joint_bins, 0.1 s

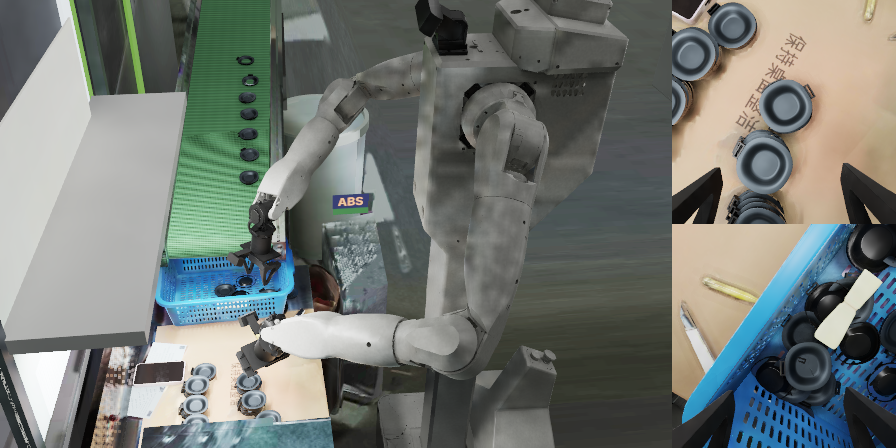R joints -56 -41 92 86 -80 -54 -17, 561 -134 152, 15 9 -98, 66 -75 3, 68. L joints 23 48 -52 -88 22 35 29, 552 204 145, 29 -41 -87, -84 -54 -2, 73. Torso joints -106. Base. Head -6 61. Camera 438 1463 1418, -5 -82 -56, -100 6 0

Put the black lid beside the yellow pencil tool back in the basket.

120 129 129 131 122 127 125 192 128 128 128 128 128 128 128 208 128 128 128 128 128 128
